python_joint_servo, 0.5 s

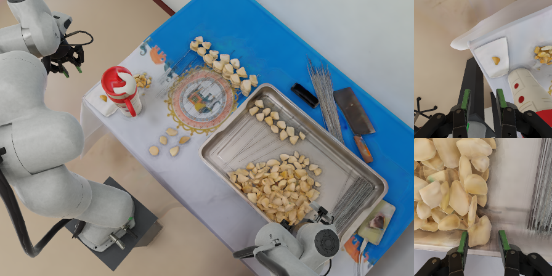R joints 6 -5 8 -169 21 166 -5, 330 -231 44, 3 9 -100, 3 -100 -9, 47. L joints 24 -1 32 -129 -1 118 -5, 268 690 197, -8 -16 -98, 89 -46 0, 41. Camera 133 -17 1363, 20 17 -97, 64 -77 0
right.servo_j([0.112, -0.091, 0.145, -2.945, 0.369, 2.896, -0.093])
right.gripper.move(0.047)
left.servo_j([0.419, -0.021, 0.554, -2.253, -0.010, 2.062, -0.079])
left.gripper.move(0.041)

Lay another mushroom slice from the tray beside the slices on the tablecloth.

right.servo_j([0.139, -0.043, 0.142, -2.920, 0.442, 2.914, -0.143])
